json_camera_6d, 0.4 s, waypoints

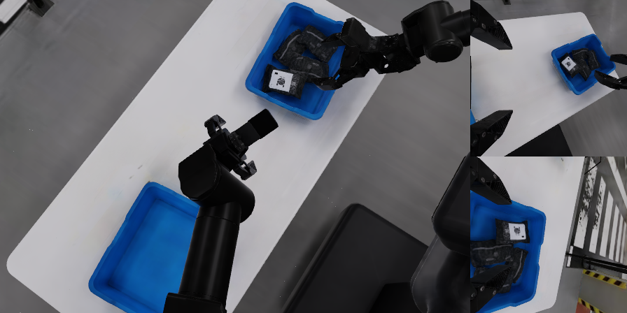R 208 -247 1248, -68 -5 74, 32 -92 23, 104. L 3 -30 1102, 18 -14 97, 57 82 1, 104. Camera 1298, 0 -28 -96
{"right": {"position": [0.208, -0.247, 1.248], "rotation": [-0.666, -0.385, -0.638, 0.316, -0.921, 0.226], "gripper": 0.104}, "left": {"position": [0.003, -0.030, 1.102], "rotation": [0.799, -0.555, -0.230, 0.573, 0.820, 0.011], "gripper": 0.104}}

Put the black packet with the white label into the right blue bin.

{"done": true}
